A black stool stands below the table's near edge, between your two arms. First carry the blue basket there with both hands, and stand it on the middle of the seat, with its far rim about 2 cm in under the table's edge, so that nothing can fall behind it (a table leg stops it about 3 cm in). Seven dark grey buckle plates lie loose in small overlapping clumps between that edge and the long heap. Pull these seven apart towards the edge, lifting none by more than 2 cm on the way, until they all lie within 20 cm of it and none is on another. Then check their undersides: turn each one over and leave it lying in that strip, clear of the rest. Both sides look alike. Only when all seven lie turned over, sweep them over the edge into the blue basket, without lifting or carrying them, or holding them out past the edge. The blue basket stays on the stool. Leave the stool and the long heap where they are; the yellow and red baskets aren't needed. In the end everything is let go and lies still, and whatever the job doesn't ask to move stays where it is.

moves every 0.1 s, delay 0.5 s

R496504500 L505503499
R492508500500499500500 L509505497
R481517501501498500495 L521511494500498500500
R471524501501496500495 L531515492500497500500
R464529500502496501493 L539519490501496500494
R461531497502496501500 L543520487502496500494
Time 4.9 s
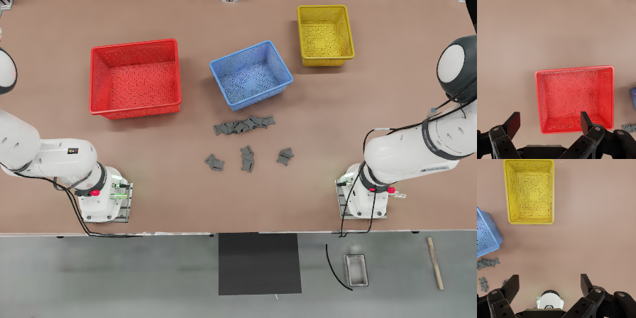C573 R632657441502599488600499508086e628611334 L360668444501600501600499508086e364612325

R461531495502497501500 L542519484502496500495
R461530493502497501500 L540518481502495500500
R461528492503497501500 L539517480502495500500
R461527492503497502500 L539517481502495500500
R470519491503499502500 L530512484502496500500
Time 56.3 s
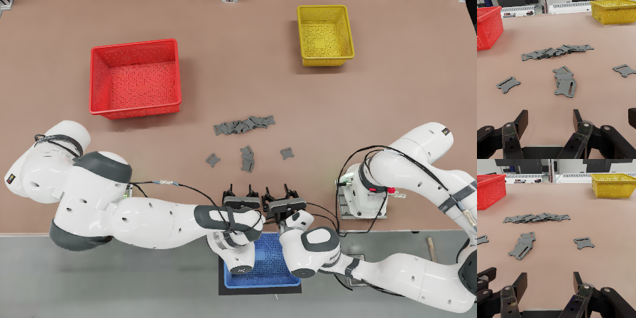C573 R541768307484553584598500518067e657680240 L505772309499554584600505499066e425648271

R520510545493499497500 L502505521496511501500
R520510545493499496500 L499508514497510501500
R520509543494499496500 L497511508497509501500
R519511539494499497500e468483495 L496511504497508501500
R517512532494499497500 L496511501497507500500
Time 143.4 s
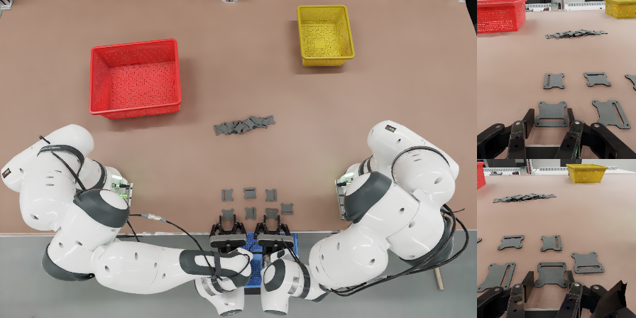C573 R537781277503553585600498497049e586643265 L492781277491552585600503509049e418660253

R502506499 L500506500
R502506499 L500506500
R502506499 L500506500
R502506499 L500506500
R502506499 L500506500
R502506499 L500506500
R502506499 L500506500
R502506499 L500506500
R502506499 L500506500
R502500499499500500490 L500500501499500501490
R502494499498500500490 L500494501497500501490
R502483500495500500490 L500484501494500501490
R502472500492500501490e521467516 L500473501491500501490
R502468502485500501490e526454529 L499469502485500501490
R505465505480500502490 L495467504480500501490
R510467508475500501490 L490471506475500501490
R514470511472500501490 L487475508473500501490
R513474512471500501490 L486478509471501500490
R513477513470500500490 L486481508471501500490
R513480512470500500490 L485483505471501500490
R512481510471500500490 L485485503471502500490
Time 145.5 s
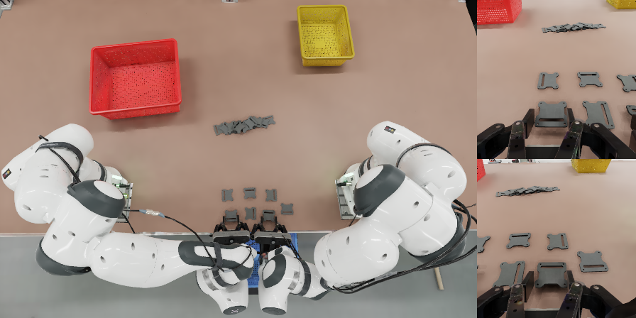C573 R534776275502566575600498498049e590636270 L496776276492565575600502509049e418651259

R512483509471499501490 L486486501471502500490
R512484508471499501490 L486486500471503500490
R513485507471499501490 L487487499472503499490
R513485507472500501490 L487487499472503498490
R513486506472500501490 L488488498472502498490
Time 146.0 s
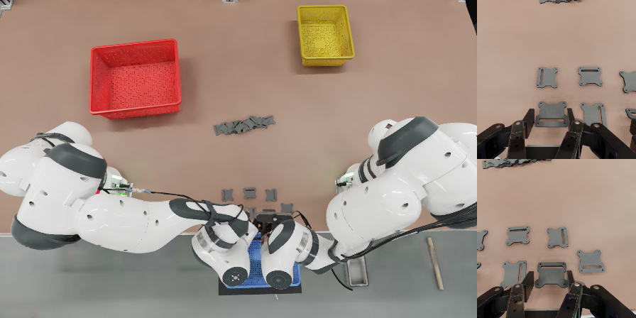C573 R534772276502588548600498500049e596622288 L496772278493587548599502510049e414635274

R512487505472499501490 L488488498472503498490
R512488505473499501490 L488489498473503498490
R512489504474499501490 L488490499473503498490
R512490502474499502490 L488492498474503497490
R511491500474498502490 L489493498474503497490
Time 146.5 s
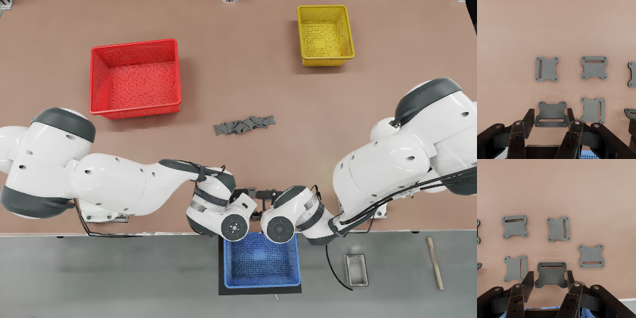C573 R534770278502599513600498501049e600616300 L496772278495599514599504509049e412627288

R510491499473498502490 L489494497475503497490
R510492498473498500490 L489495497475503497490
R507493497472498500490 L489497495474503498490
R503494496472499500490 L489499494473504498490e507506535
R500498497472499499490 L491503493473504498490e513512536
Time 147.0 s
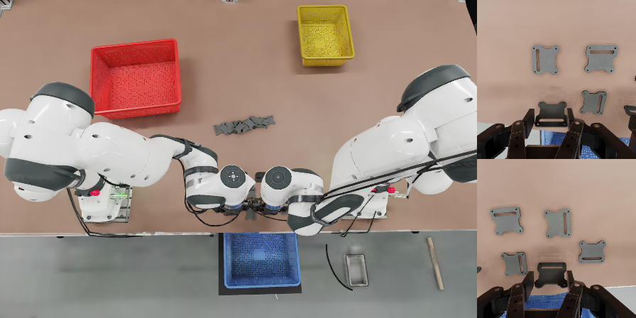C573 R534770280502598478600498502049e602614306 L496771278497597478599505509049e412625300

R499503498473499498490 L495505492473503498490
R499508498473499498490 L498506491472503498490
R499511498473499498490 L501506490472503498490
R500511497477499498490 L502505489475503498490
R500510497481499498490 L502504489479502497490
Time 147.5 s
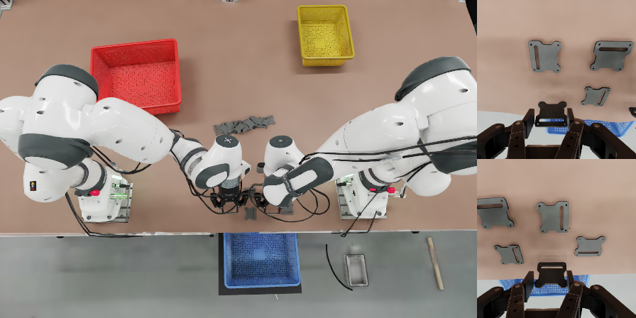C573 R536768280502584446600500504049e598616309 L494771279501585448600504508049e415627311

R501509496487499498490 L502505489486502497490
R501508494492499498490 L501505488491502498490
R502503493495499498490 L499501488495503498490
R503499492496500498490 L499497488496503498490
R504495492496500499490 L497497489497503498490
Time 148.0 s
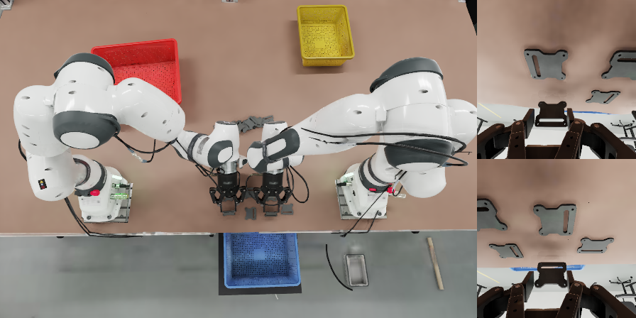C573 R535771281503564423600501505049e586622312 L494773280502565424600505507049e420634323

R505495493497500499490 L496497491497503498490
R506495493497500499531 L496497491498503498530
R506495493497500499531 L496497492498502498530
R505495494497500499531 L496497493498502499530
R505496496498501499522 L496498495498501500520
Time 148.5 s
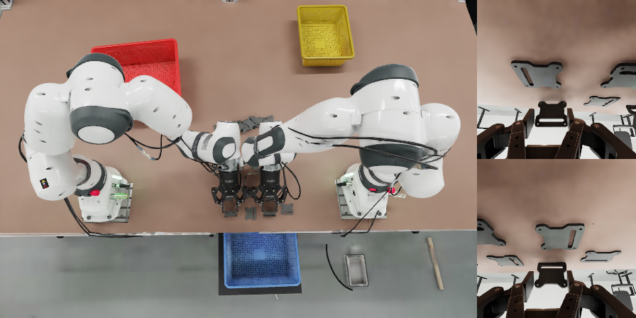C573 R534774282504560420600500506049e579626312 L495775279502561421600504507049e423638326

R504497498499501499510 L496499498499501500507
R503498500 L497500500
R503498500 L498500500
R502498500
R501498499
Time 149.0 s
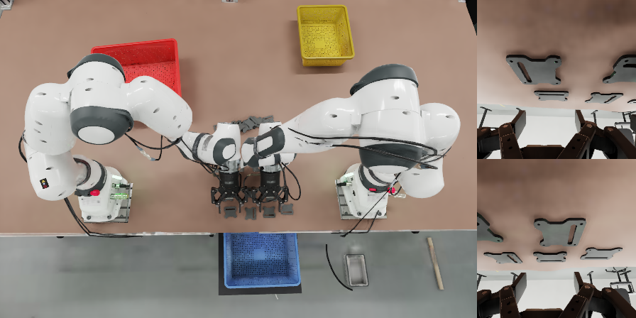C573 R535773280505559419600500506074e578626312 L495775277502560420600503505076e424638326

R501497499
R500497499
R500497500
R500497500
R500497500
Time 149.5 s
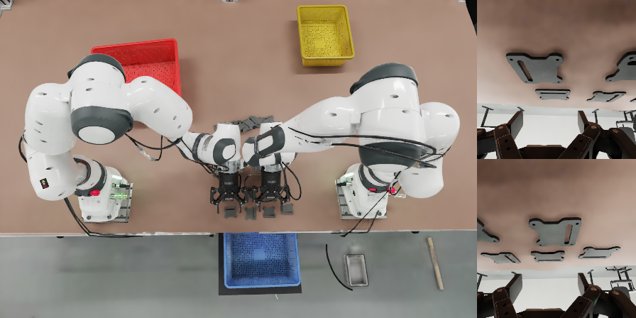C573 R536773280505558419600500506079e579626313 L494775277501559419600503504079e424638326

R506493497 L501496500502500500500
R512489495 L502492500504500500500
R525488490 L504490500510500500500
R535488486 L506489500516500500500
R536490486 L505489501518500501500
R540494485 L503490499522501502500
R542497484 L501493501525502503500
R537499486502499502500 L501495504524502502500
R530500489502499502500 L503496506526502502500
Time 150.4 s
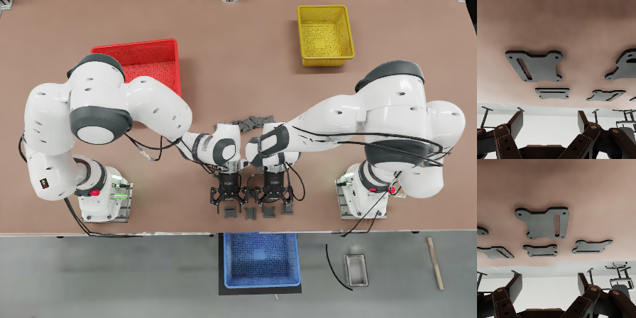C573 R540771278505557418600499505079e581624313 L495774276502561420600502504079e423637325

R523500492502499503500 L505497508529502502500
R512500496502499503500 L508498508531501501495
R506501498502498503500 L510496506532501500495
R501501500502498503500 L512495504532501499494
R498501500502498503500 L513494504532501499500
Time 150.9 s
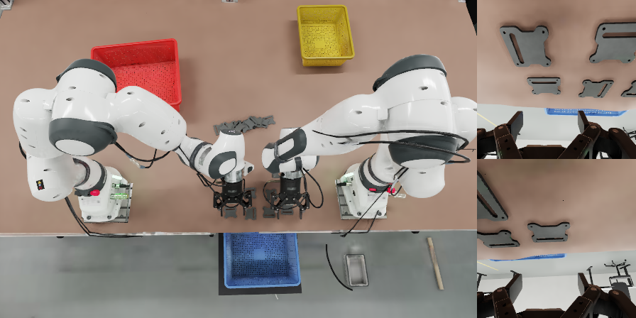C573 R554769272505557418600497504079e589619313 L498772274501576435600503504079e420632317

R498502500502499502500 L515493505532501499500
R498502500502499502500 L518492504531501498500
L522491504531501497500
L523492503531501497500
L524494502531501498495
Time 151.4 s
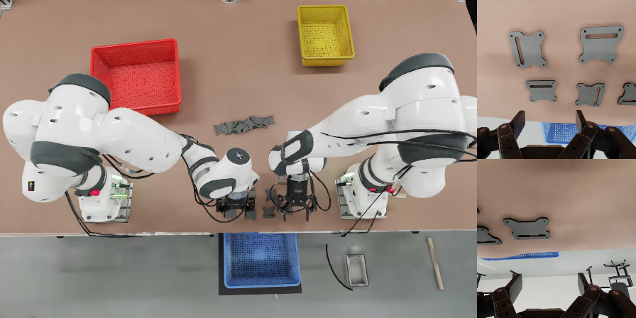C573 R559768271505557418600498504079e592618313 L500774275496595469600506503073e418629303

L526497502531501498495
L528499502532501498494
L530500503532502498500
L532499503533502497500e515536456
L534497502533502496500
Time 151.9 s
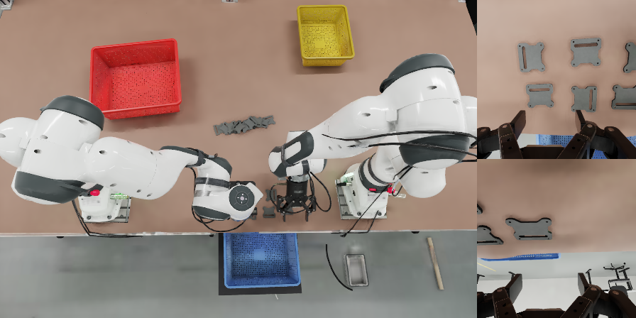C573 R559769271505558419600499505079e592618312 L501773276494600505600505503072e416630289

L535495502533502496500
L536494501534503495500
L536494501534503495500
L536496499534504494500
L534499498530504493500
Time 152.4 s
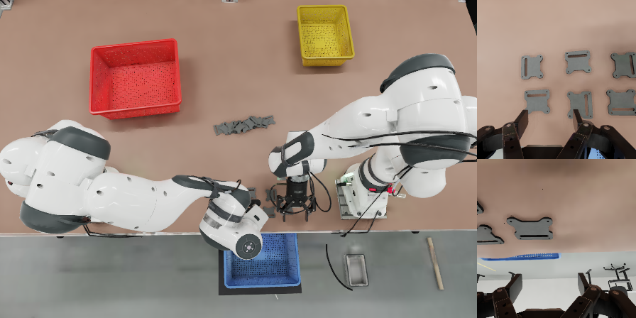C573 R559769271505559419600499505079e592618312 L504774276491592538600508503066e418638276

L533501498526504493500
L531500498522504492500
L529497499519504492500
L527493499516504492500
L526491498515504492500
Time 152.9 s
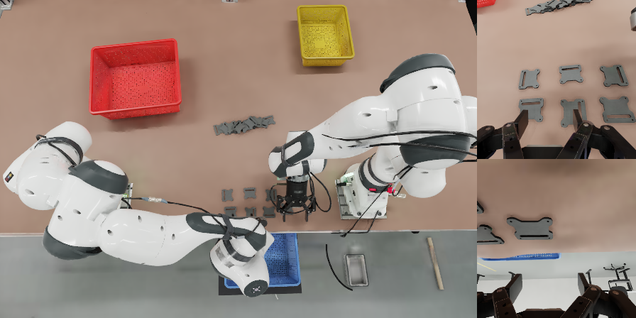C573 R559769271505559419600499505079e592618312 L507775277489573567599511505066e423653264

L525491497514504492500
L524491496513505492500
L523491495511505492500
L522491495509505492500
L521491495508505492500
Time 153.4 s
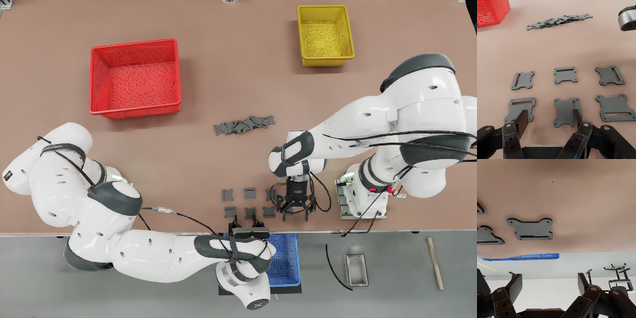C573 R559769271504559419600499505079e592618312 L509780278488561578599511506066e426666258

L521491495507505492500
L520491495506505492500
L517492495505504493500
L511493495504503495500
L507495497502502497500
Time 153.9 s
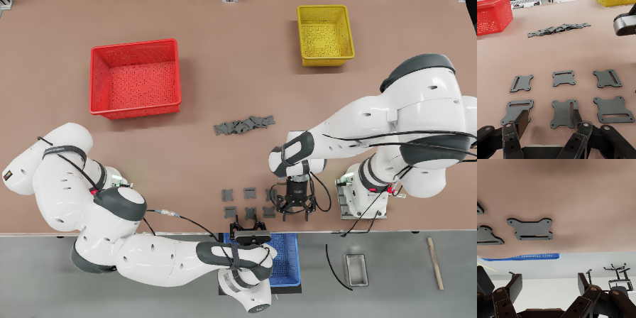C573 R559769271504559419600499505079e592618312 L510780278488556582599511506066e426672256

L503497500
L500498503
L499499504
L498500503
L497501501
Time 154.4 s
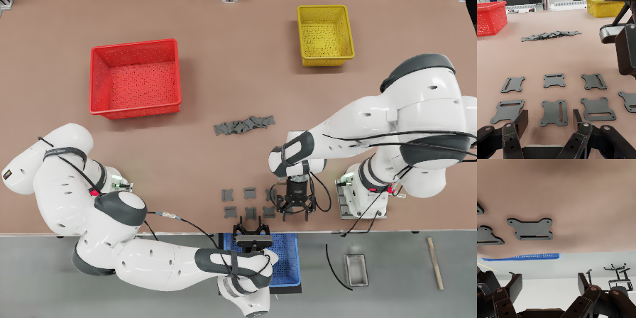C573 R559769271504559419600499505079e592618312 L515778276496552585600504502066e425674254

L497501501
L497501501
L497501501
L497501500
L497501499
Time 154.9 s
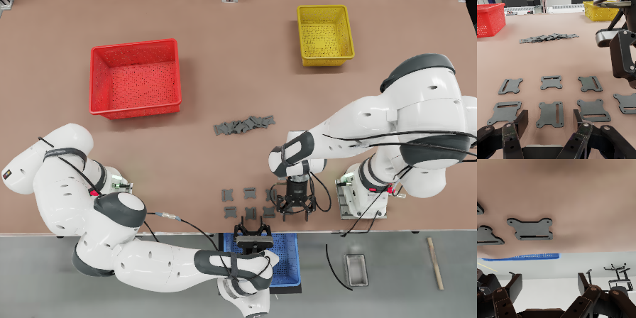C573 R559769271504559419600499505079e592618312 L516777277497552586600503502066e425674254

L497501498
L498500498
L498499499
hold
hold
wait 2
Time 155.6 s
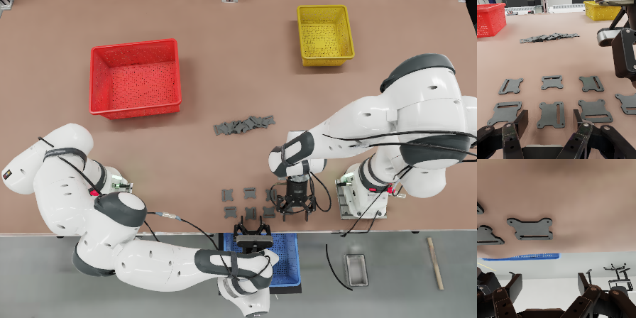C573 R559769271504558419600499505079e592618312 L516778277496552585600504502066e425674254

hold
hold
hold
hold
hold
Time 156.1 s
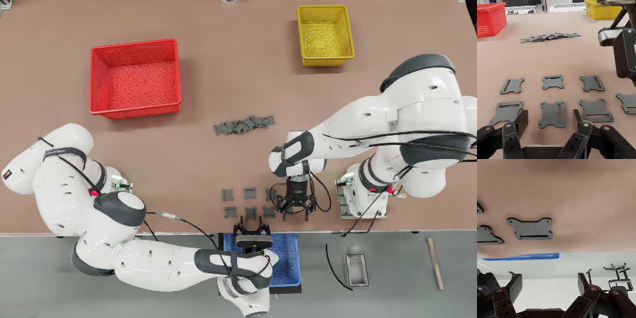C573 R559769271504558419600499505079e592618312 L515777277496552585600504503066e425674254

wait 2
R500500507503499500500 L501502500500499500500
R500501513506499500500 L501504501500498500500
R500501528514499501487 L501507501
R501500541520499501487 L500510501500497500500
R502496533517499500488 L500509500500497500500
R502490533518500500489 L501511499
R502490536520500500489 L501512498
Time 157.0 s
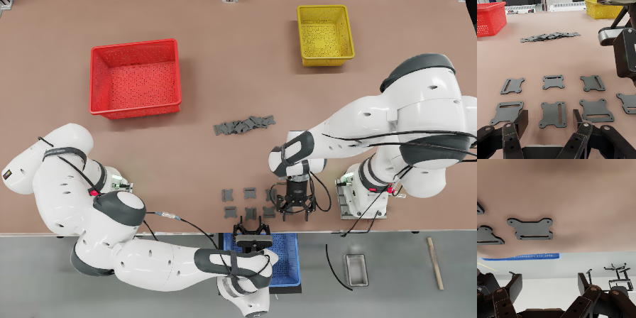C573 R558769271504559419600499505079e593617312 L515778277496553585600504502066e425673254

R502492531518500500490 L502512498
R501492533519500500489 L502513497
R500493537521500500490 L503513497
R499494531518500500489 L503512497
R497493533519500502489 L504510496
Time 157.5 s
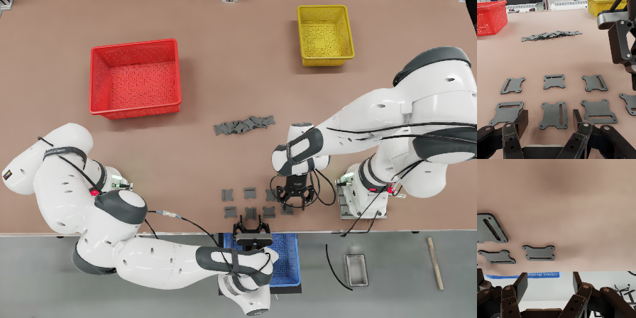C573 R558772286504575434600500506056e600614315 L515779278494553584600505504066e426674255

R497493537520500502489 L504509496
R497493531517501502489 L504508496
R496493532517501503489 L504508497
R495493532517501503489 L503507497
R494493533517501503489 L502505496
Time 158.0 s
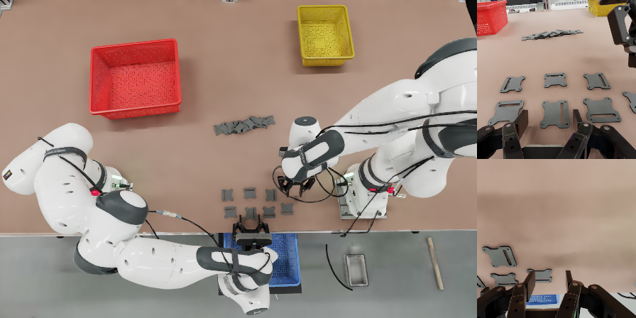C573 R559772299505588453600498506045e609612317 L514780278494553585600506504066e426675255

R493492521512502503500 L501505496
R492492516511502504500 L501505497
R492492514511501504500 L501505497
R492492514511501504500 L500505497
R492492512510501504500 L500505497
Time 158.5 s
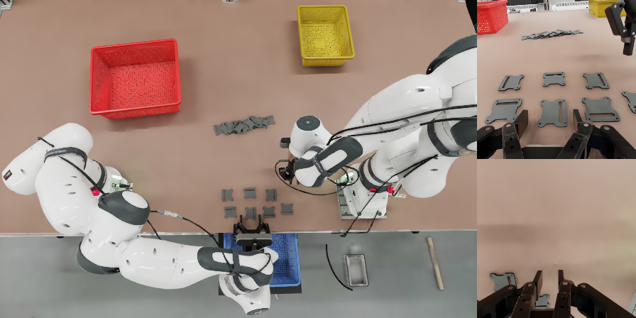C573 R560773313506597474600496507023e613611319 L515781278494552585600504505066e427676255

R492492510508501504500 L500505497
R491491508508501504500 L500505497
R491491505506501504500 L500505497
R491491504507501504500 L500505497499500500460
R491492505508500505500 L500505497499500500460
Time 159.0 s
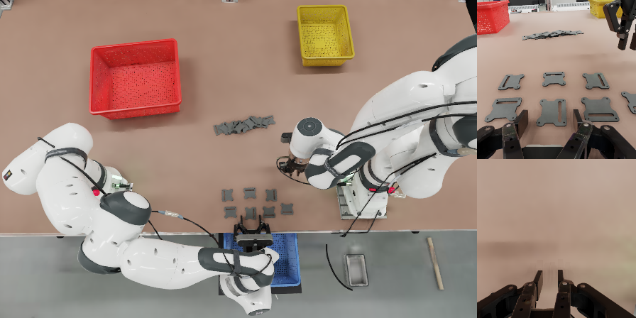C573 R560773320505599487600496507023e615610320 L515781278493552585600504505066e427677255

R491492504508500505500 L500505498499500500462
R493492502505501504500 L497507499499500501479
R495493499503501503500 L497507500499500501481
R495493497502501503500e510498493 L497507500499500501481
R494493496502500503500 L497507500499500501481
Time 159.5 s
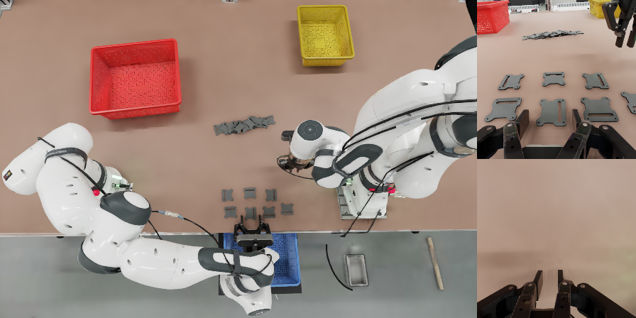C573 R560773324505600495600495506023e615610319 L516781278494552585600503505047e427678255

R494492496502500504500 L497507500
R495493497501501503500 L497507500
R499496498 L497507500
R505499498 L497507500
R508503498 L497507500
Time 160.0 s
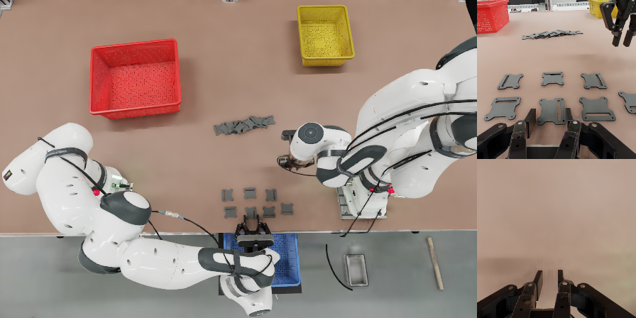C573 R559773325504600498600496507023e616610319 L516781277494552585600503505045e427678255

R510505498 L497507500
R511506498 L497507500
R510505498 L497507500
R508505499 L497507500
R507504499 L497507500
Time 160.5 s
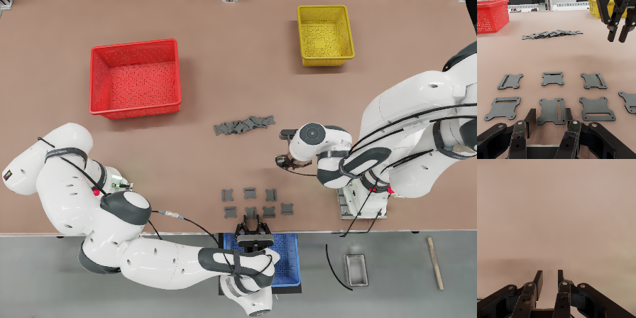C573 R555770325499600499600501506023e618610318 L516781277494552585600503505045e427678255

R506504499 L497507500
R505503499 L497507500
R503503499 L497507500
R502502500 L497507500
L497507500
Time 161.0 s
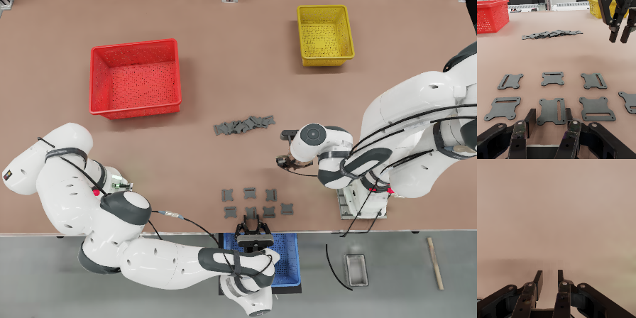C573 R557770324500600499600500506023e619610317 L516781277494552585600503505045e427678255

L497507500
L497507500
R498501500 L497507500
R497500500 L497507500
R496500500 L497507500
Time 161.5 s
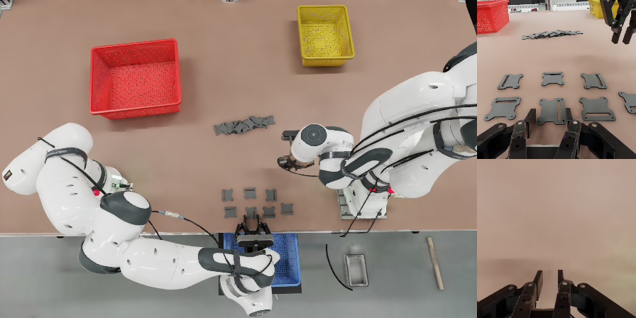C573 R558771324501600499600499506023e619610317 L516781277494552585600503505045e427678255

R495500500 L497507500
R495499500 L497507500
R494499500 L497501500
R493499501 L497495500497500501490
R493499501 L497484500494500501490
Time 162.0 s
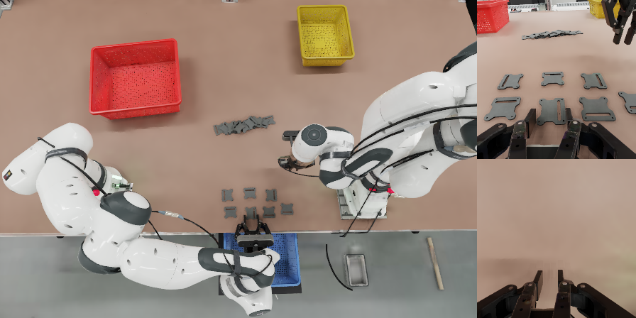C573 R559771324502600499600498506023e619610317 L516781277494552585600503505045e427678255

R492498501 L497473501491500500490
R491497501 L497468502485500500490
R490497501 L495465504480500501490
R490496501 L491466506475500501490
R490496501 L488470508472500501490
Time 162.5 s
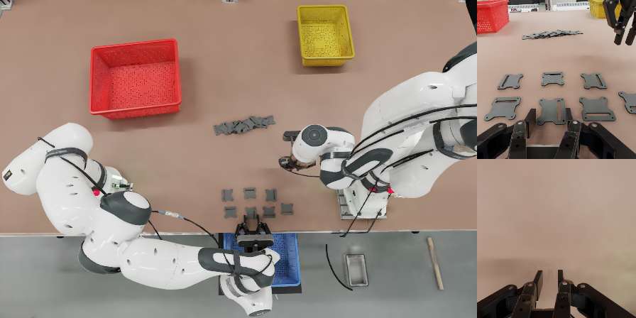C573 R560772324502600499600498506023e618610317 L516781277494552585600503506045e427677255

R491497501 L484475507471501502490
R494498501 L481479505470501502490
R497499500 L480482502470501502490
L480483500470502501490
L481484499471502500490
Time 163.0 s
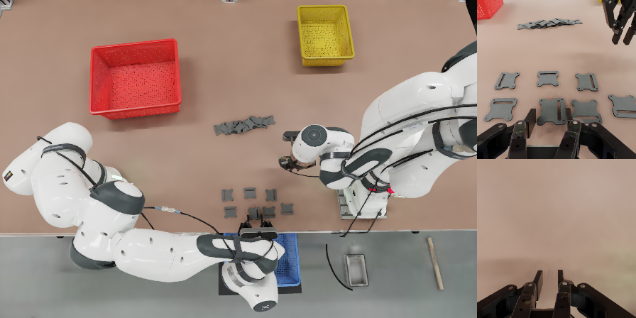C573 R560772324502600499600498505023e618610318 L519775277495567574600501506045e426665260

L481485498471502500490
L481485498471502500490
L482485497471503499490
L483485497472503498490
L484486497472503498490
